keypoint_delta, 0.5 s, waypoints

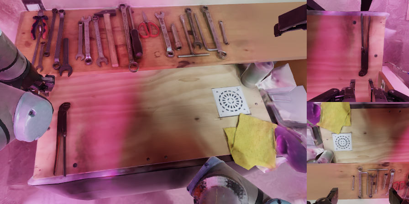R 327 319 353, -8 87 48, -99 -3 -12, 88. L -302 592 330, -2 99 16, -99 0 -14, 25. Camera 902, 6 88 46, 100 -7 0

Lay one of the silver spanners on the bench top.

L503466750501504462510503460
